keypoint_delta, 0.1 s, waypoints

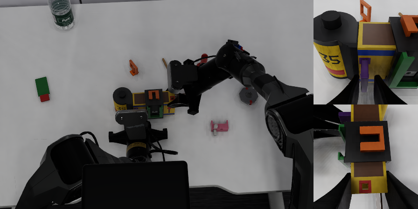R 40 1073 555, -61 79 -2, -5 -1 100, 36. L -50 1110 512, -6 50 86, 100 0 6, 15. Camera 1144, 0 89 45, 100 0 0

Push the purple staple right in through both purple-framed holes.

R500500500500500511501500487 L500480475495500500505500500
